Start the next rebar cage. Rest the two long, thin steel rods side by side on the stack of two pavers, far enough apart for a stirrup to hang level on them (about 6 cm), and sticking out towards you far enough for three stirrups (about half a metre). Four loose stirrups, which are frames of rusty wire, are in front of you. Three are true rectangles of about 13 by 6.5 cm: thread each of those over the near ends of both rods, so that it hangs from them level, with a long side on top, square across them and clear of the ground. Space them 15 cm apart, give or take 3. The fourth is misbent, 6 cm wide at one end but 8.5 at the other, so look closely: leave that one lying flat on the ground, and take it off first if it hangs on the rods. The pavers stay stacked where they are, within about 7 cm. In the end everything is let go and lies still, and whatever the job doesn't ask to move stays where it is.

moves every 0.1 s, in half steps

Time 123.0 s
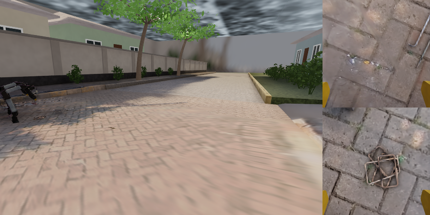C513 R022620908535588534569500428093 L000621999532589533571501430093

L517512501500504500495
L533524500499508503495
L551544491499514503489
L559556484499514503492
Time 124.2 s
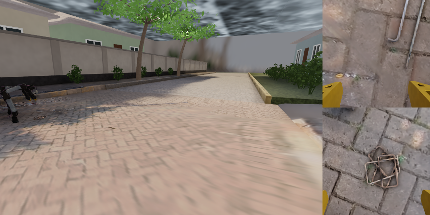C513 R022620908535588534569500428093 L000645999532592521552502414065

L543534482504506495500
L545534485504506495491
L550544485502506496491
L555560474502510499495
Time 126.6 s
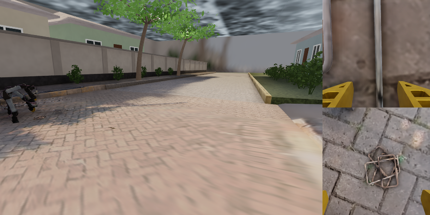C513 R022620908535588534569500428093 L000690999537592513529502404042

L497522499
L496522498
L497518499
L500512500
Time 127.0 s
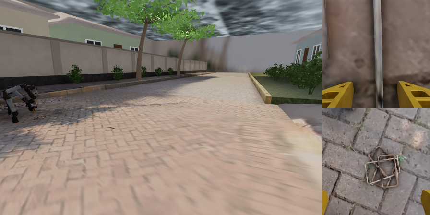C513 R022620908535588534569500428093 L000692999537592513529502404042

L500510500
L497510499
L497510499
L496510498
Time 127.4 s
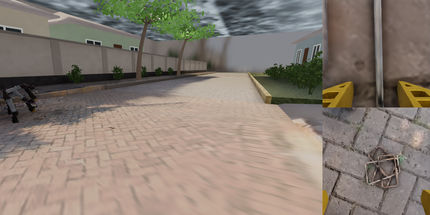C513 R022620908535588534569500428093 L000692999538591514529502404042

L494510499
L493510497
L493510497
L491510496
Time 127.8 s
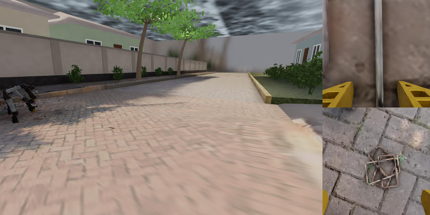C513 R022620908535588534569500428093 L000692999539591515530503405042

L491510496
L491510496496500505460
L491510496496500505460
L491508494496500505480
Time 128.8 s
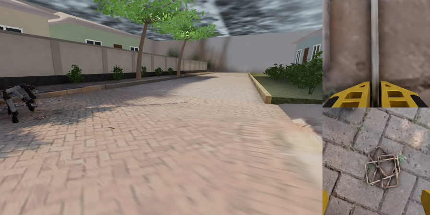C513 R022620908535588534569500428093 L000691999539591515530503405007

L451406475494498506494
L461380480495496508494
L472364482497496507494
L484362472496494505494
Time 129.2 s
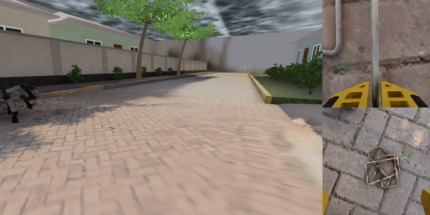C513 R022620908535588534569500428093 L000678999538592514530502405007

L488358463499494506494
L495378444498494504494
L499398432499492503494
L500418436500494500494
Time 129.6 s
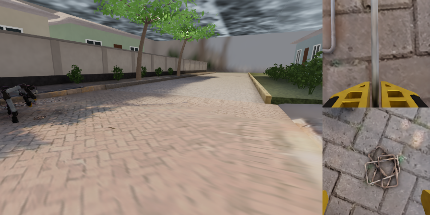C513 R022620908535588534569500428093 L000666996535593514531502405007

L499434432500494500494
L501446431500494500494
L504454429500494500494
L505458423500494500494
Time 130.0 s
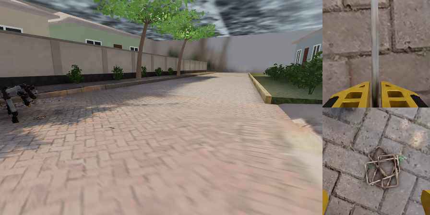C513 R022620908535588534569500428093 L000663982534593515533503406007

L504460421500494500494
L501460423
L501460423
L503460422498496501494
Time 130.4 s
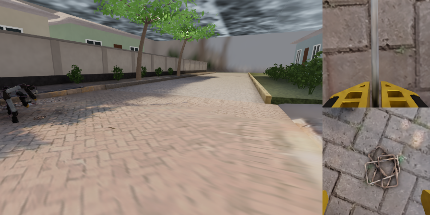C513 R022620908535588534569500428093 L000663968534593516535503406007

L504458421
L505464426
L501470435498496501494
L499474446
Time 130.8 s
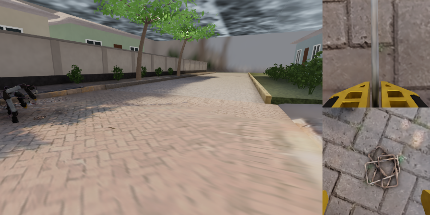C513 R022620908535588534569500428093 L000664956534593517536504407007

L495470463
L490476478
L488480489
L488486493
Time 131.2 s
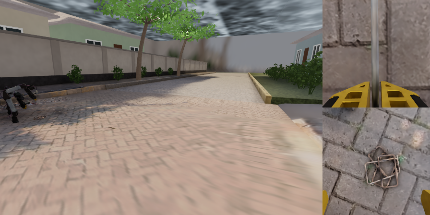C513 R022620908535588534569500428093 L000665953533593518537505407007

L488488493
L485492495
L483498496
L480504499
L476510499
L476510499
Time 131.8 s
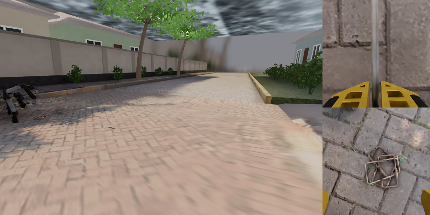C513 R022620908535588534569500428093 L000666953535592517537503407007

L476508499
L478508500499500506494
L476508499500500507494
L476510499500500507494
L476510499500500507494
L476508499500500507494
L476510499498500508494
L476510499498500508494
L476510499498500508522
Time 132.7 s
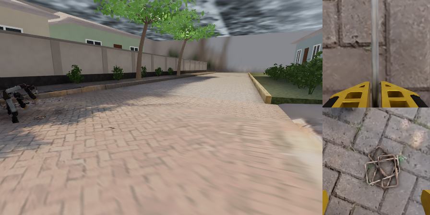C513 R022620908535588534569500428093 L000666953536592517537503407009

L476510499498500508522
L478506500500502507517
L492490498
L494488499
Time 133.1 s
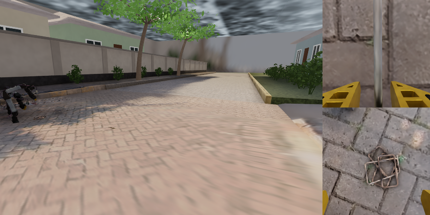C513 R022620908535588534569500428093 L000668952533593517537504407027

L496486500
L497464502
L499442503
L512426526497502495500
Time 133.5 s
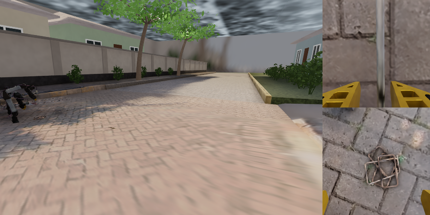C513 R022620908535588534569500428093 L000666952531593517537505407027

L521422548496502493500
L519432559496504493500
L515450576497506495500
L510464579496510493500
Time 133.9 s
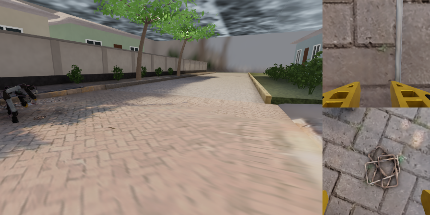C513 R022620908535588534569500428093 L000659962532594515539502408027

L509474589496512493500
L507480562497512492500
L507492560498514494500
L514498560496514490500
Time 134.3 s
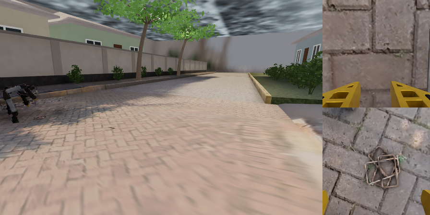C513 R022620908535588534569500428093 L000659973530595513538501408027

L521500577497514488500
L524492568498510485500
L533492562498514482500
L538496563497516481500
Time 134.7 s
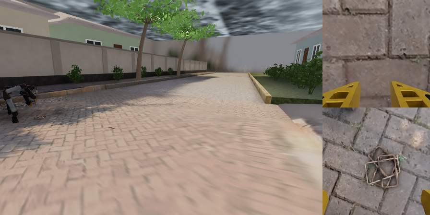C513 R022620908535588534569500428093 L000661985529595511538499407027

L539504580497514481500
L536504567499512484500
R507510500500500500493 L540514562500514486507
R517518501498498501493 L544524565499516487507
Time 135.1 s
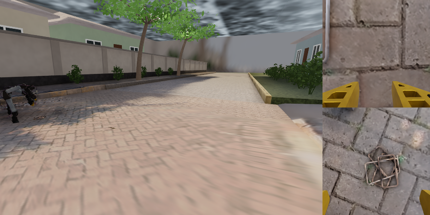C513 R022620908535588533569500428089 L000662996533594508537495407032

R524528504498496501495 L546532580497514488500
R523526502 L541522568499512487500
R525542498498494501486 L545516566500514486500
R526556493498494501486 L551508569501514483500
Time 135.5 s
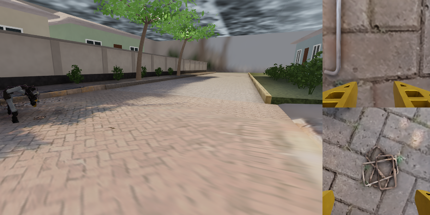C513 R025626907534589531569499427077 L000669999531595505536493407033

R529568489498492501492 L558510587501512480500
R522550493502490499500 L554504577503512482500
R525546494503488498485 L554510573503512482505
R525552491505488497485 L556514573503514482505
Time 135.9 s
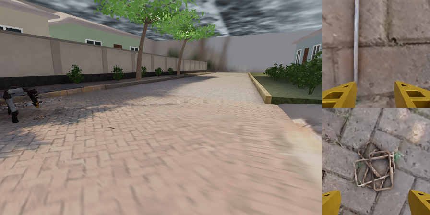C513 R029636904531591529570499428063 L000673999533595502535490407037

R525570487503488498492 L558524584503512482500
R524576485503486498485 L550536568503510482500
R525572487504484495485 L542540544505510482500
R527568487504484495492 L538544526505512482500
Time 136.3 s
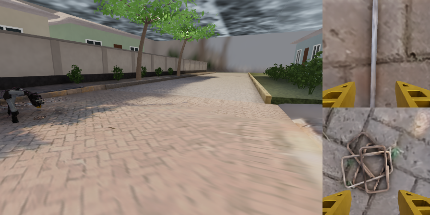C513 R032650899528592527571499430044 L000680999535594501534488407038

R526568488504486495486 L530544517505510485500
R522566490505486497486 L519546511504508488500
R519562493504488500492 L515538509505506490500
R516552495504488500500 L516528511504506488500
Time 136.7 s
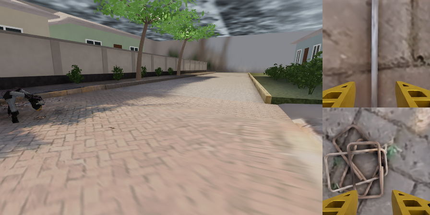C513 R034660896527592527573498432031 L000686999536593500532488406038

R512536500506490498500 L519520511504506488500
R504530500504490500493 L515520509504506491500
R498528501506492501493 L512520507504506491500
R496528500504492502500 L510522505504506491500
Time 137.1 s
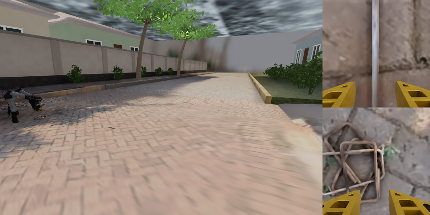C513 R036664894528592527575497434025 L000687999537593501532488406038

R493528500505494504500 L510520505504506491500
R493526500505494504500 L513516506504506491500
R492526498505494504500 L514514507504506491500
R490526499505494504500 L513516506504506491500
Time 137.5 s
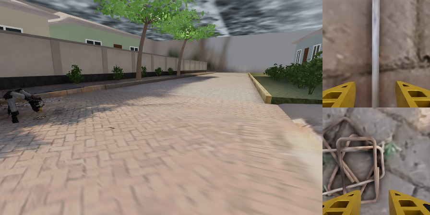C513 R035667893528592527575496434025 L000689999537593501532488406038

R491520501505494504500 L513514506502506492500
R493512504507494503500 L513512506503506493500
R494508506507494503500 L514510507502506492500
R494508506507496503500 L514508507503506493500
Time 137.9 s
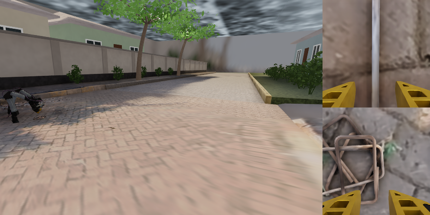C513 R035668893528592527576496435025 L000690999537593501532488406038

R492508505505496504500 L514508507503506493500
R492508505506496506500 L514510507503506493500
R493506504505496504500 L513508506503506493500
R493506504 L510502505503504493500
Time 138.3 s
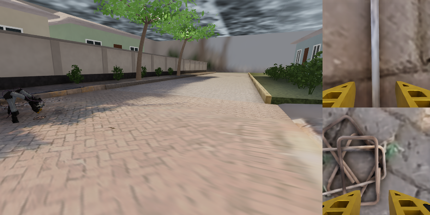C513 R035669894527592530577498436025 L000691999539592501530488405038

R494506502 L505500504
R496504500
hold
L497500502
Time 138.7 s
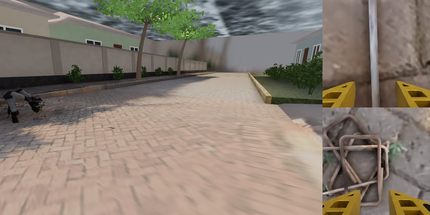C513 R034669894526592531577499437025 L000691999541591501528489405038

L497498502
hold
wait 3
L497498499498498501462
L497498499498498501462
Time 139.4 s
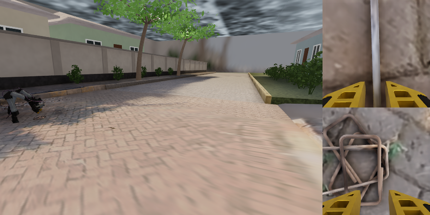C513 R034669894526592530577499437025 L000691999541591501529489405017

L498498501498498501484
L499500498501500502494
L500500496501500502494
L500500496501500502494
L498500497
hold
L481482493
L465466489505498504494
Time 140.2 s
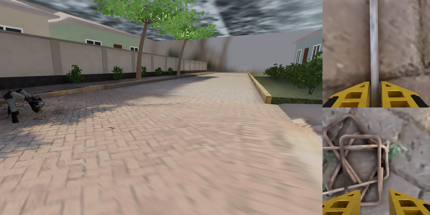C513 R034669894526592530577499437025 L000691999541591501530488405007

L454440484508498505494
L453414482510498505494
L460412485510498505494
L464408485509498506494
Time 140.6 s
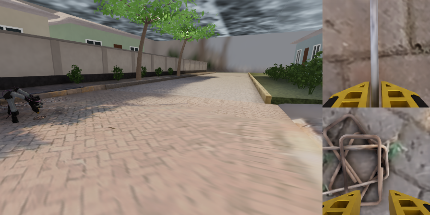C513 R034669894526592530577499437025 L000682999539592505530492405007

L468404487510496505494
L475404490509496504494
L474392478512496504494
L477386467512496504494
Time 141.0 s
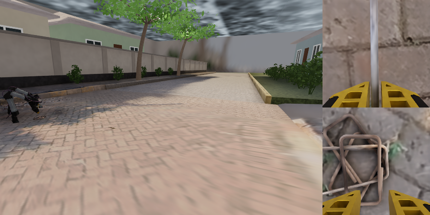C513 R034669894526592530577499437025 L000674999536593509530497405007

L478396466511496502494
L480406451511494502494
L481416436514494503494
L485426439513494501494
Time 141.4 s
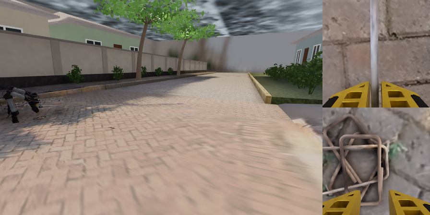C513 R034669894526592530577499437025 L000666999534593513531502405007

L482436431513494501494
L478446429513494501494
L478452429513494501494
R519506507 L475458424513494501494
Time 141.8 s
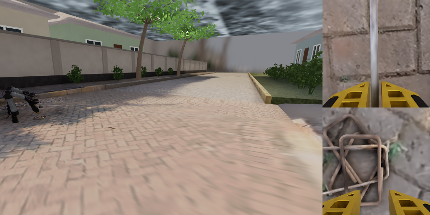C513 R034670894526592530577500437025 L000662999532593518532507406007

R536514512499500498500 L472464423513494501494
R548514519 L471466428513494501494
R557516526500500488495 L470468427512496500494
R561516532500500481495 L471468426513496501494
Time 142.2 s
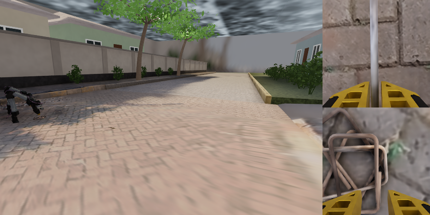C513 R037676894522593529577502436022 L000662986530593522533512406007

R557522537500500481500 L473468427513496501494
R538530530500500486500 L479472430510496501494
R520536520502500489500 L487476439510496501494
R508534512502500492500 L497478450510496501494
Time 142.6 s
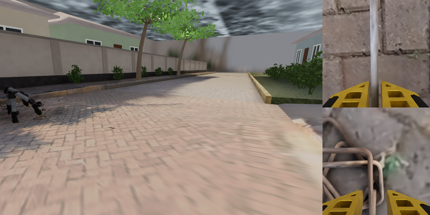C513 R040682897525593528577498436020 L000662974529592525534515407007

R510522512502500492500 L502480466510498501494
R513514513502500492500 L503490482507498500494
R511512514502500492500 L498496494507498500494
R508512512500498493500 L498500497506500498494
